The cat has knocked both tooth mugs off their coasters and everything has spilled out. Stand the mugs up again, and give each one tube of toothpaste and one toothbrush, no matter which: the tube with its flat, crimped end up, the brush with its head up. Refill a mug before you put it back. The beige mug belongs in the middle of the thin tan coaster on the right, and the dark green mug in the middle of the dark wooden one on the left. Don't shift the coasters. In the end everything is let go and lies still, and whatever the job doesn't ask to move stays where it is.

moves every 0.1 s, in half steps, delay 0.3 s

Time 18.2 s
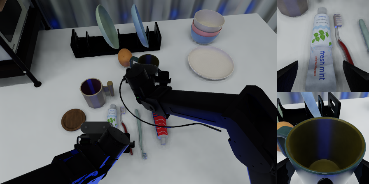C557 R510634363509539592600498491081 L476643297497576565600501503068

R502512502 L502508502
R500510502 L502506500
R500510502 L502504498
R500510502 L502504498
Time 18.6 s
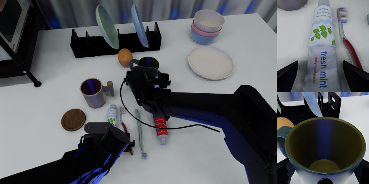C557 R510635363509538592600499491081 L476647299496576565600501504068

R500508502 L502504498
R500506502 L502504498
hold
hold
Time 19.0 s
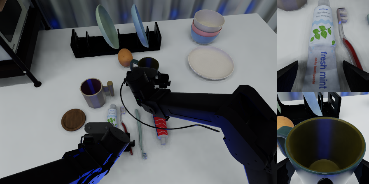C557 R510636363509539592600498491081 L476647299497576565600501504068

hold
hold
hold
hold
